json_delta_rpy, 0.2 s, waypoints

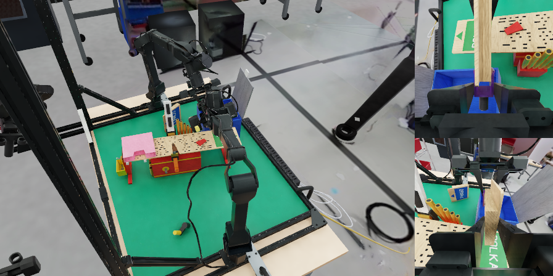R 122 18 248, 24 79 -56, 96 -14 23, 20. L 144 127 218, 10 -58 -81, -97 14 -22, 28. Camera -272 -810 1052, 29 64 -71, 91 -41 0

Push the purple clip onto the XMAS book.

{"right": {"position": {"x": 2.9, "y": 15.8, "z": -6.2}, "rotation": {"roll": 0.5, "pitch": -0.3, "yaw": -0.5}, "grip": 0.00}, "left": {"position": {"x": 0.4, "y": 0.2, "z": -0.1}, "rotation": {"roll": 0.1, "pitch": -0.1, "yaw": 0.1}, "grip": 0.00}}
